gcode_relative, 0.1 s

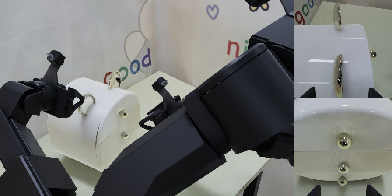R 346 41 204, 86 20 -47, 23 -97 1, 43. L 459 186 295, 17 -85 -49, -98 -20 0, 49. Camera -187 604 814, 56 -59 -57, -73 -69 0

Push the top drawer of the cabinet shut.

M2
